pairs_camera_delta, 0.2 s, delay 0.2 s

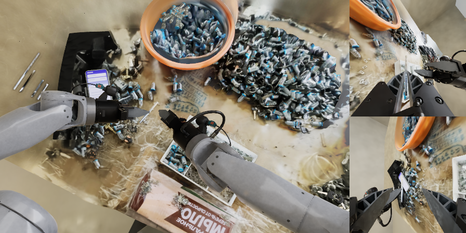R -24 5 824, -54 -45 71, 48 54 70, 64. L -87 -7 846, 90 2 44, 43 19 -88, 5. Camera 953, 0 -30 -95

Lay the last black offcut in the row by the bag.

R: position x=+44 y=+33 z=-53 grip=+14 | L: position x=-110 y=-42 z=+12 rotation rx=+4.6 ry=-10.7 rz=+0.1 grip=-5
